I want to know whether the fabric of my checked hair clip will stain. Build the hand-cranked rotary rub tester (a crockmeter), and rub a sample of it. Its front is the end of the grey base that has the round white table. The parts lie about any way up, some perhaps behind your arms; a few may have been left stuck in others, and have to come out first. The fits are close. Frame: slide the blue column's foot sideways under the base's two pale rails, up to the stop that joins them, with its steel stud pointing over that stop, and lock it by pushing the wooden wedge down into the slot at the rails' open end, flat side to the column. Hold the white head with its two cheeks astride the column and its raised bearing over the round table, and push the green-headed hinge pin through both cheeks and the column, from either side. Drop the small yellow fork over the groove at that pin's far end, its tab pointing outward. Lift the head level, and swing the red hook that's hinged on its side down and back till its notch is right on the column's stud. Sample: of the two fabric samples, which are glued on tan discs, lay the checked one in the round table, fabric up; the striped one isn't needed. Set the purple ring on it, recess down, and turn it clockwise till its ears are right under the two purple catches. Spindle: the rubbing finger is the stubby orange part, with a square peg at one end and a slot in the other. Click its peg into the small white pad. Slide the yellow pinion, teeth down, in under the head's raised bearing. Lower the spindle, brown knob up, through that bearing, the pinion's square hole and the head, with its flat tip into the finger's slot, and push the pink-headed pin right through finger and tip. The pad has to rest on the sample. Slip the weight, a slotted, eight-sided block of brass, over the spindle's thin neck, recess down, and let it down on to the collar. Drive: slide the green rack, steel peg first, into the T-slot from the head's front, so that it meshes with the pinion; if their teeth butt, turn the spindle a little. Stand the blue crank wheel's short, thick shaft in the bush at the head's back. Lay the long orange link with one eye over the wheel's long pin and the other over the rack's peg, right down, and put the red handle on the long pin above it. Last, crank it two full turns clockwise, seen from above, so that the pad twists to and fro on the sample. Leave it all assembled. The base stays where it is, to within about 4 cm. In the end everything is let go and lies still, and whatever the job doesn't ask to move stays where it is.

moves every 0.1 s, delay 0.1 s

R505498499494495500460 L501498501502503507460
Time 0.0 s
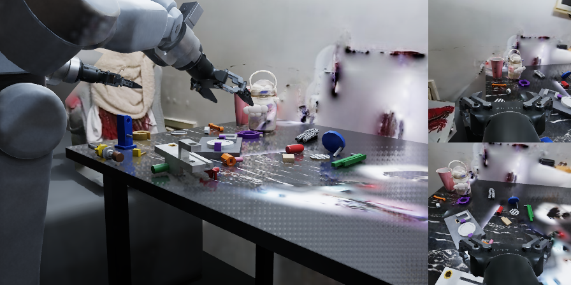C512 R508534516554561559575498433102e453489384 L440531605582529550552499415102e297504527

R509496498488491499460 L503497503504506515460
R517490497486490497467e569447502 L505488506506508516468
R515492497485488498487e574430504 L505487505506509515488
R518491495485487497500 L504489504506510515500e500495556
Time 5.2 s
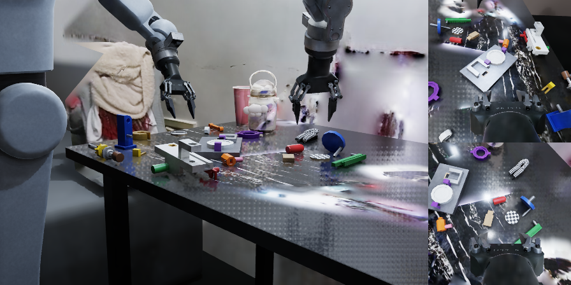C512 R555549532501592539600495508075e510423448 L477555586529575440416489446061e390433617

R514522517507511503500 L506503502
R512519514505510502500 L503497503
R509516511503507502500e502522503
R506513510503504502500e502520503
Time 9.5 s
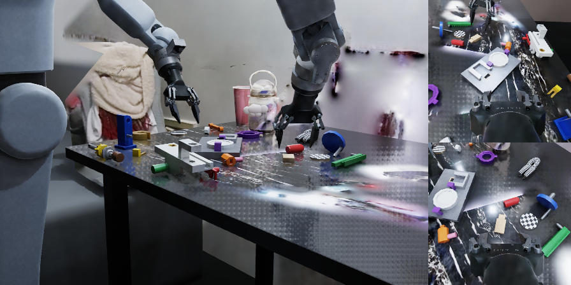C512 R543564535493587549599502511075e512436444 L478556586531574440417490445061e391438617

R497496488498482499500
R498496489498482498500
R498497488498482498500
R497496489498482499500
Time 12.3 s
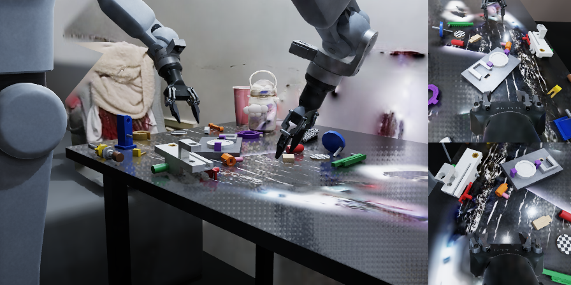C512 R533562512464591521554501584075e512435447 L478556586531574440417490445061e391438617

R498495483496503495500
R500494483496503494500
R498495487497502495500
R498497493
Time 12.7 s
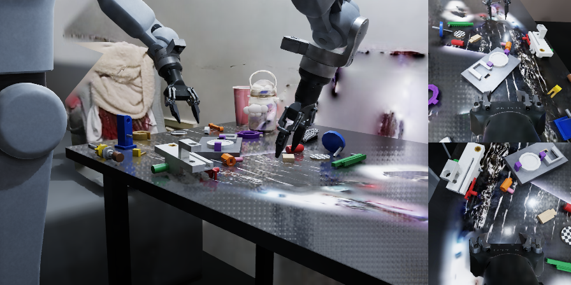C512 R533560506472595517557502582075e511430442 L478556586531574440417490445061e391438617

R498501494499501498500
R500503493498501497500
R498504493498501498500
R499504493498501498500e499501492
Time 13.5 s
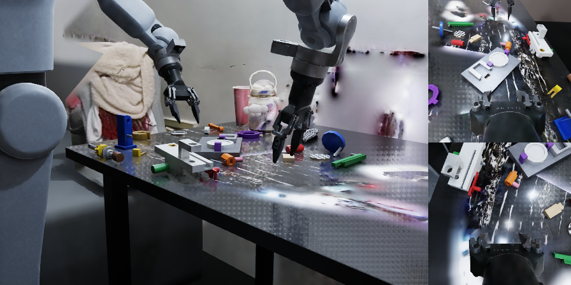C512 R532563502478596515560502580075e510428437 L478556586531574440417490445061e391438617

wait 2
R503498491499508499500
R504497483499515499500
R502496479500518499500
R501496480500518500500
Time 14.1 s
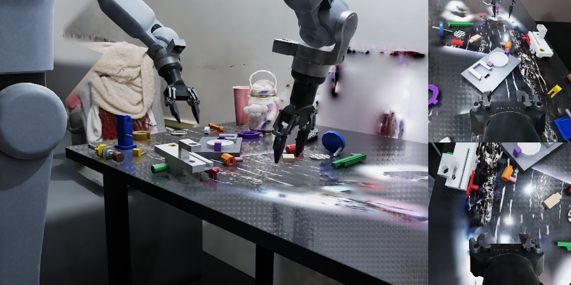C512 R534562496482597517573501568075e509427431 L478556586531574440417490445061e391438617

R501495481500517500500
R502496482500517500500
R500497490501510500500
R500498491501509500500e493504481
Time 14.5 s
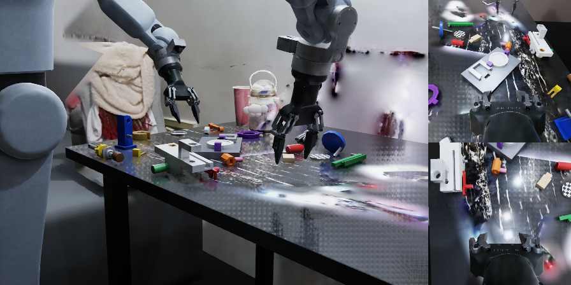C512 R534560490486597521586501551075e505427420 L478556586531574440417490445061e391438617

R501497489500511500500
R501497489501511501500
R501497495501506500500
R501501496501505500500
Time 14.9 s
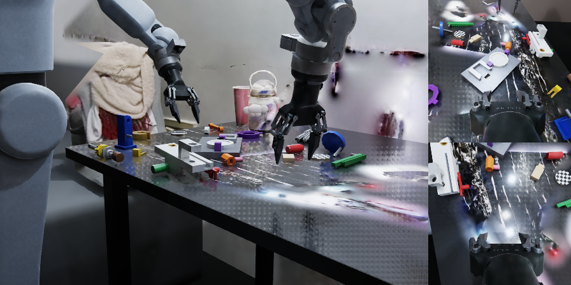C512 R535560486489597523592501539075e503428414 L478556586531574440417490445061e391438617

R500504497500505500500
R499507495500505501500
R498507496501505501500
R500507495500506500500
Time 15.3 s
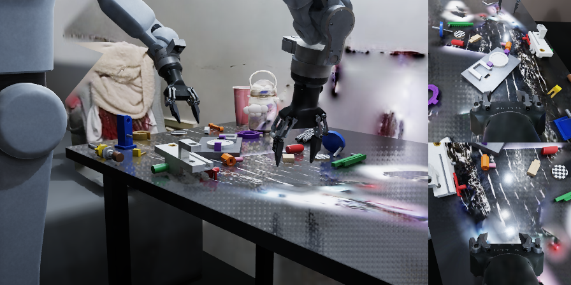C512 R535561484491597524595501533075e502428412 L478556586531574440417490445061e391438617

R500504497500504500500
R498501500
hold
hold
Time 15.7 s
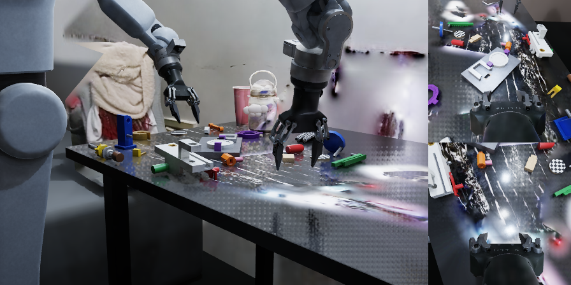C512 R536562483492597524596501529075e502429411 L478556586531574440417490445061e391438617

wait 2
R507499499500507500500
R513498498499515500500
R517497496498518500500
R517497496499518500500
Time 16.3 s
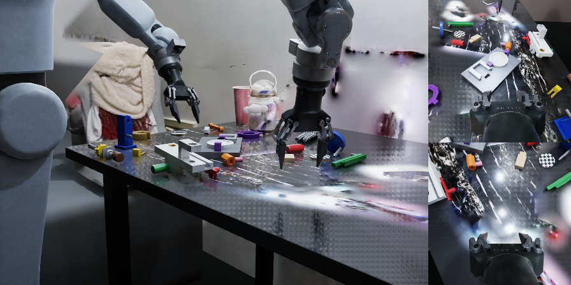C512 R539562483495597524599501515075e501430410 L478556586531574440417490445061e391438617

R518497496500518500500
R517497495500518500500
R518497495500519499500
R517497496500519499500
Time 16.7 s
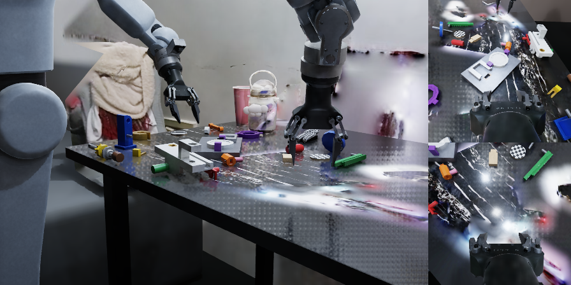C512 R547560482503597525599501485075e501431408 L478556586531574440417490445061e391438617

R515498496500517500500e500498501
R514498497501514500500e501495504
R512498496500510499500
R509501497499507500500
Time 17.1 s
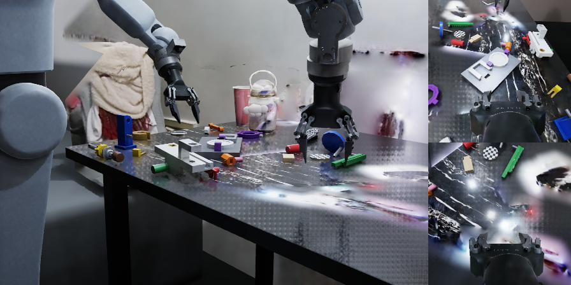C512 R552560481508597524593501464075e500431408 L478556586531574440417490445061e391438617

R507504500500506500500
R507506500500505500500e505493512
R505506499500504500500e506491514
R507505498499504499500
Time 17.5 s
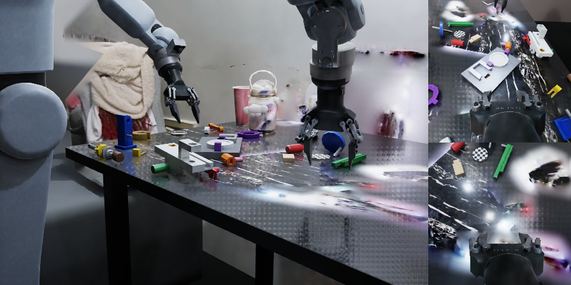C512 R554561481509597524590502457075e502430410 L478556586531574440417490445061e391438617

R506504499500504499500
R503502500
Re502495506
Re502494506
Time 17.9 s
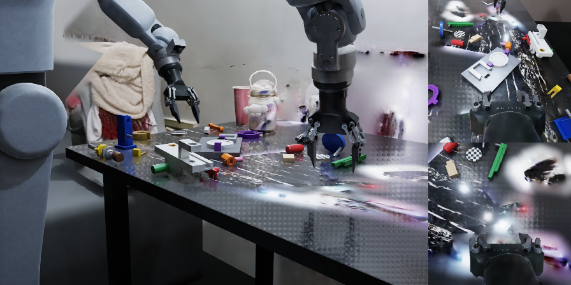C512 R555563481511596524589502454075e502429412 L478556586531574440417490445061e391438617

R502500499
hold
hold
hold
R489502501500499500485
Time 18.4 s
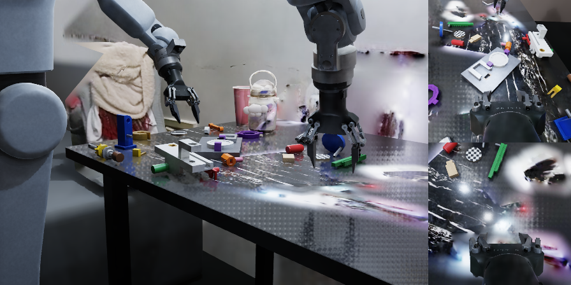C512 R555563481511596524589501454075e503428413 L478556586531574440417490445061e391438617

R477505501500498500485
R468507502500497501489
R469506502500497501500e498493498
R481503502e501490505
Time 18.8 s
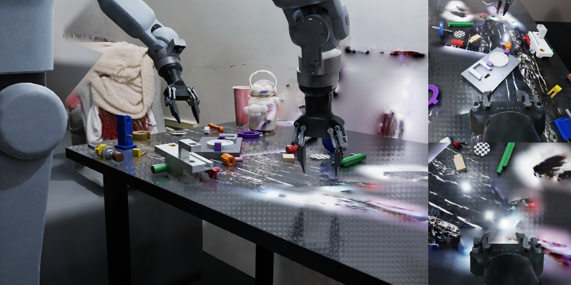C512 R546565481510596524590501456061e501428411 L478556586531574440417490445061e391438617

R484503501500498500500
R485503501
R481505501500498501500
R487503501e502493507
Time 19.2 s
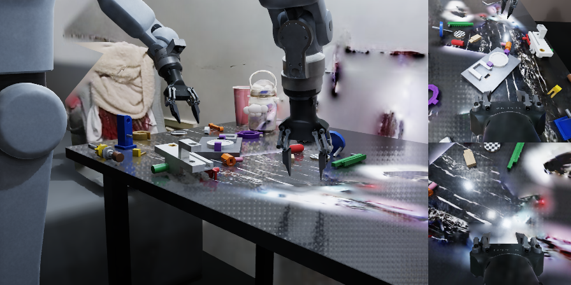C512 R540566481510597524591501458061e502426412 L478556586531574440417490445061e391438617

R493505502e505492512
R497506501
R497507501
R497508501
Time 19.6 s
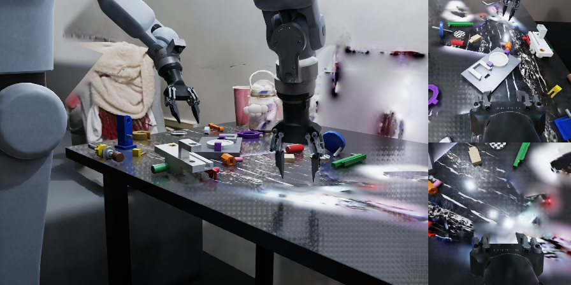C512 R538568482509597524591502459061e503425414 L478556586531574440417490445061e391438617

R498507502e505499512
R499507503500499500500e505498513
R499505500
R499502499
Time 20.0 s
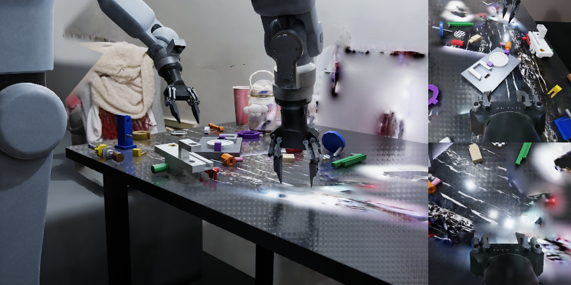C512 R537571483509596525591502459061e504425417 L478556586531574440417490445061e391438617

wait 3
R500502500
R500503500
R500503500
R500502501
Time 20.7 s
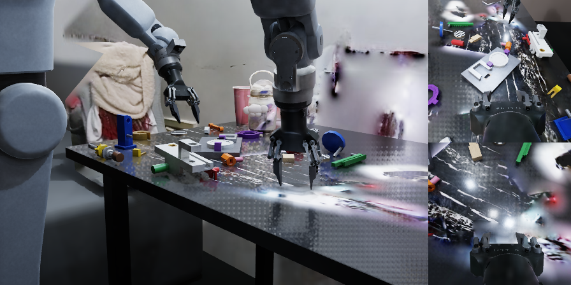C512 R537572483509597524591502459061e504425418 L478556586531574440417490445061e391438617

R500502501
R500503501
R500503501e502498507
R500503500e502498507
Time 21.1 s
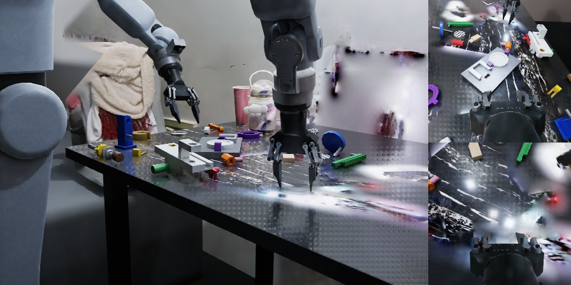C512 R537573483509597525591502459061e505426419 L478556586531574440417490445061e391438617

R500503499
R500500500
R500500500
R500499499
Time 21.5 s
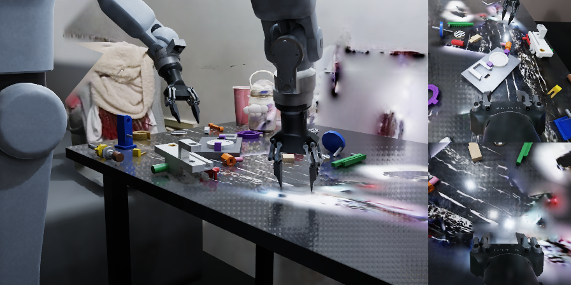C512 R537573483509596525591502459061e505425420 L478556586531574440417490445061e391438617

hold
R499499498
R497499497
R497499498500500500460
R499500499500500500460
R500500500500500500460
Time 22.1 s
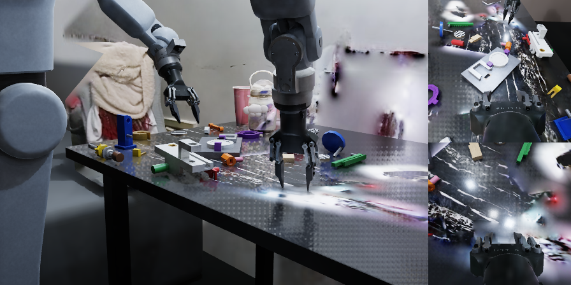C512 R537572483509596525591502459031e505425420 L478556586531574440417490445061e391438617

R499500500500500500468
R499500500500500500480
R500500500500500500493
hold
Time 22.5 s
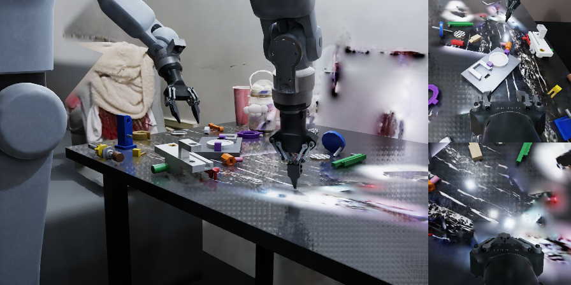C512 R537572483509596525591502459000e505425420 L478556586531574440417490445061e391438617

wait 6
R500500500500500500540
R500500500500500500540
R500500500500500500540
R499500499500500500533
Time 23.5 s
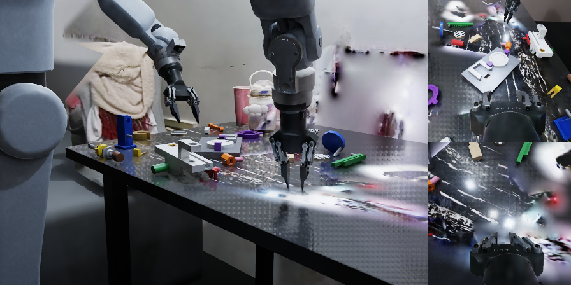C512 R537572483509596525591502459033e505425419 L478556586531574440417490445061e391438617

R499500499500500500521
R500500500500500500511
hold
hold
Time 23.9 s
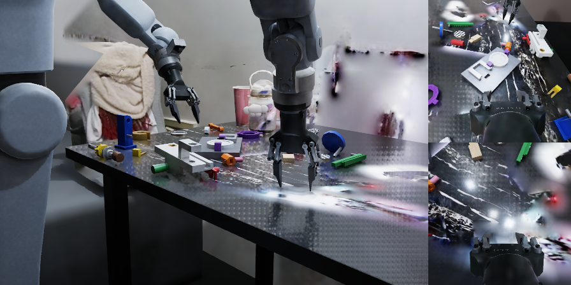C512 R537572483509596525591502459059e505424419 L478556586531574440417490445061e391438617

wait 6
R498487497
R497473493
R498473494503494500500
R498480495505489501500
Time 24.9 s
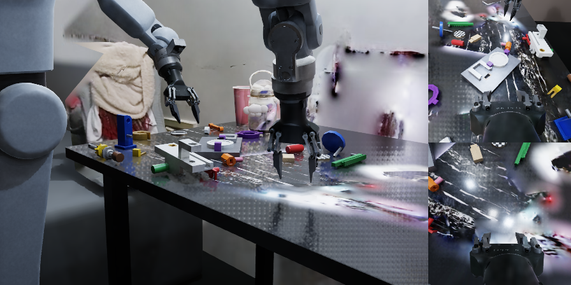C512 R536565481508596526593502463060e502421414 L478556586531574440417490445061e391438617

R500489493506487501516
R505494494507486499516
R505497493508486499511
R504498493508486499500
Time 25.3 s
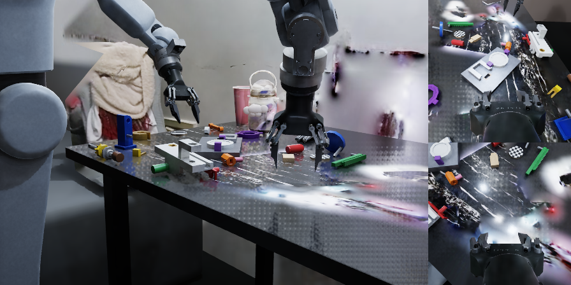C512 R536561479502593536598505482074e499420409 L478556586531574440417490445061e391438617

R505498492508486498500
R505498493508486498500
R503503494505490499500
R502507498503494499500
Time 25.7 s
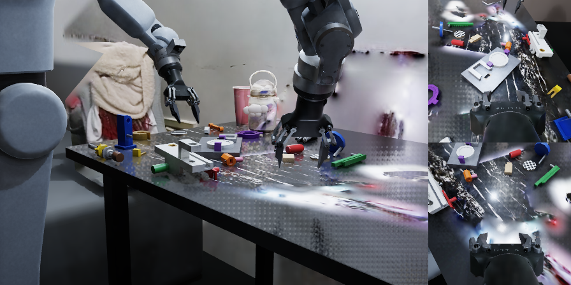C512 R537560478496589546600503503075e498422407 L478556586531574440417490445061e391438617

R500508502503495499500
R500508502503495499500
R500505500502496500500
R500502499
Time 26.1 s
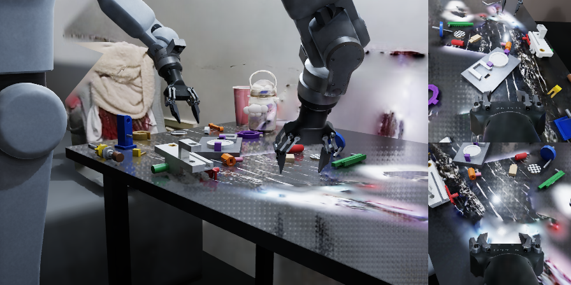C512 R537563478493586550599502511075e500424409 L478556586531574440417490445061e391438617

hold
hold
hold
R512498492500497500500
R524496484500495500500
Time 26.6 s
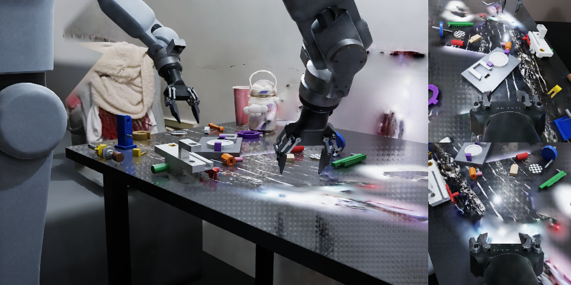C512 R537563477490586550599503514075e500425410 L478556586531574440417490445061e391438617

R526497484499497498500
R522498486499497499500
R518497488500496500500
R520497488500497499500
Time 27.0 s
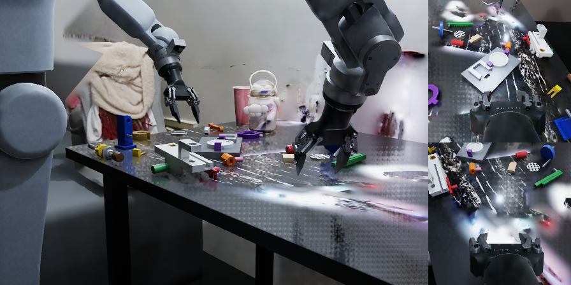C512 R545562472488586549598502519075e502426412 L478556586531574440417490445061e391438617

R515498490500498499500
R511499493500498499500
R509502496
R508504498500499500500
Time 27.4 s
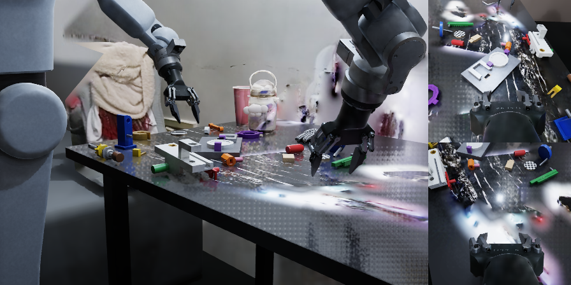C512 R551561468488586549597501523075e503428414 L478556586531574440417490445061e391438617

R507504498
R507504498500498500500
R507504498
R507504497e502509502
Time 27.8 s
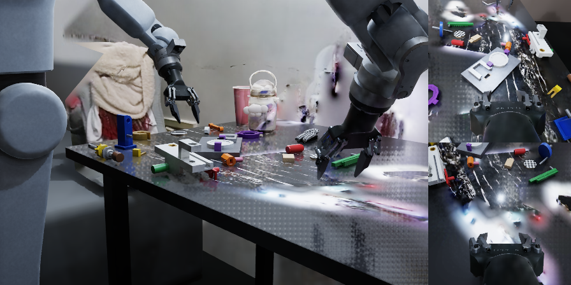C512 R553562468486586549597501525075e505430416 L478556586531574440417490445061e391438617

R505502498500499500500
R502501499
hold
hold
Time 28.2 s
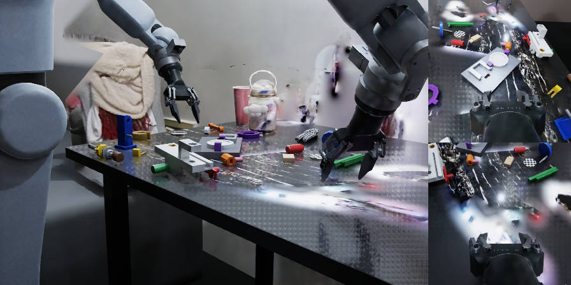C512 R554563467485586548596501527075e505431416 L478556586531574440417490445061e391438617

hold
R502478493
R504456487
R508444485
R506444486
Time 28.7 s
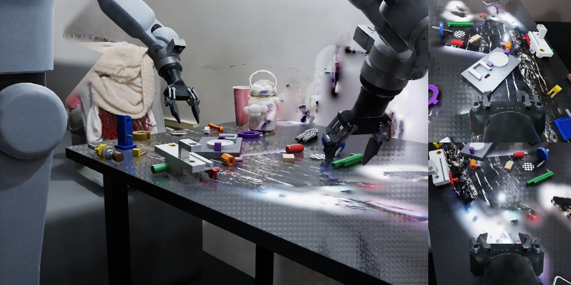C512 R555552463485587548596502527075e501428411 L478556586531574440417490445061e391438617

R506465478505502497500e475499460
R506485470510503495500e474516457
R500498474509503498500
R502508477509504497500
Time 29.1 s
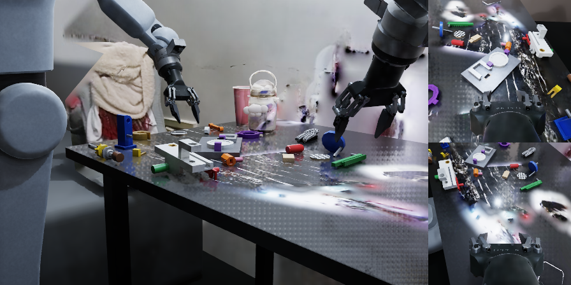C512 R557541452489583555597496525075e492428397 L478556586531574440417490445061e391438617

R503516477512505495500
R499521473510506497500
R499520474511507497500
R500519475514508496500
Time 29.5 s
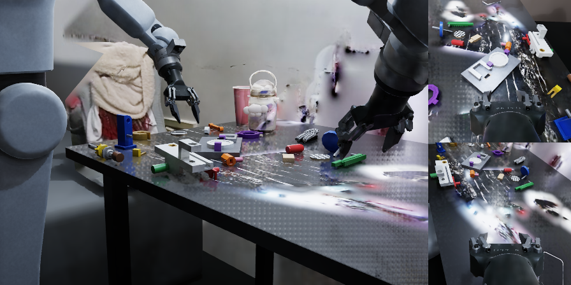C512 R558545446499571570597485516075e489435391 L478556586531574440417490445061e391438617

R494523467513511498500e491525490
R493521467511513498500e477529476
R493510473509516499500
R495503481508510498500e476513479
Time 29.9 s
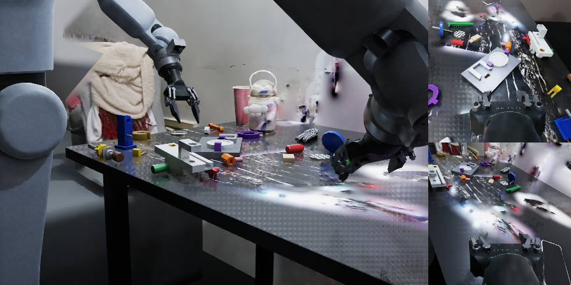C512 R557552437512560579598481500075e486443388 L478556586531574440417490445061e391438617

R491502482506510501500e480508483
R497501493506506500500e485513489
R495502490505503498500e483518488
R494497486506508499500e477511484
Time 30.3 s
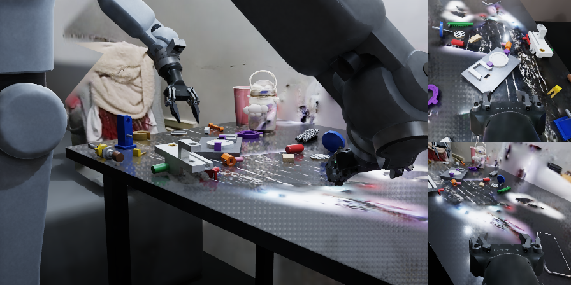C512 R555552433520554582598481488075e479445382 L478556586531574440417490445061e391438617

R492497487506508498500e471511480
R487494481507514498500e463501475
R481486479506521499500e433500460
R475480476505524499500e401509448
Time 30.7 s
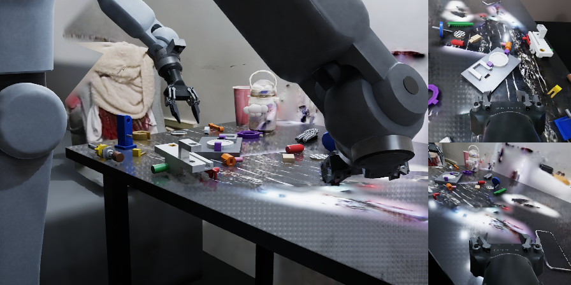C512 R554551431527552581596483479075e475442379 L478556586531574440417490445061e391438617

R471479483503527502500e378518441
R462483488501531506500e361525439
R458494503497529511500e365534445
R458504523495527514500e381544457
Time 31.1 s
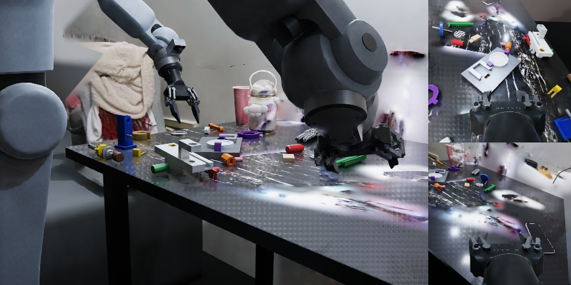C512 R551545424540557572592482464075e464434374 L478556586531574440417490445061e391438617

R463516548494521517500e419548474
R472517565493513517500e467539491
R487512560493505513500e508521502
R494512544493500510500
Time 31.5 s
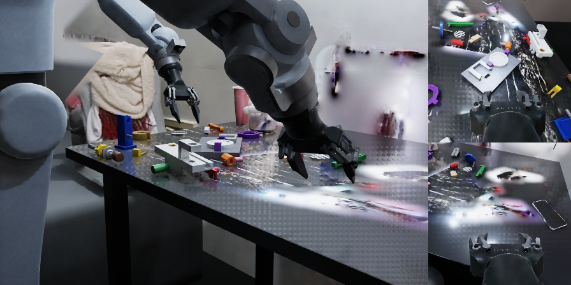C512 R541552437540576552582495444075e444443366 L478556586531574440417490445061e391438617

R496515529493500509500
R498513524495500506500
R499512519497499504500
R499511514498499504500
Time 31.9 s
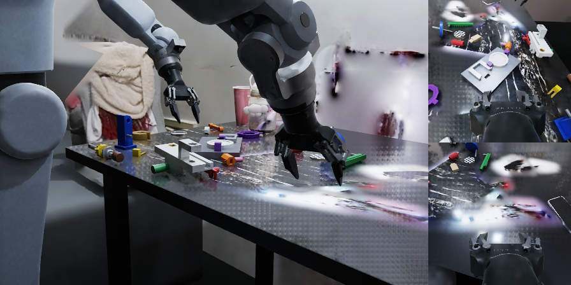C512 R540558447532583546583499444075e455444369 L478556586531574440417490445061e391438617

R501509510498500503500
R501507507
R500506506499500501500
R500505505499500502500
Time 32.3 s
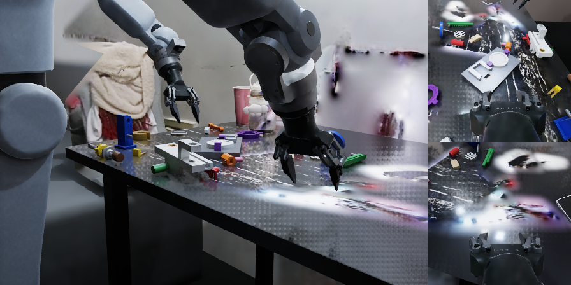C512 R540561451529585544583500444075e461444371 L478556586531574440417490445061e391438617

R501504506498500502500
R501505506
R500505506
R500503503
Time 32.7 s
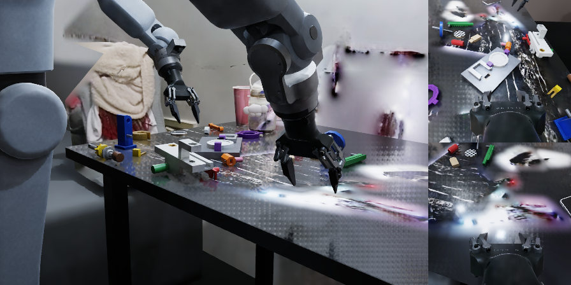C512 R540563453528586543583501444075e465443373 L478556586531574440417490445061e391438617

hold
hold
hold
R496501499500493501485
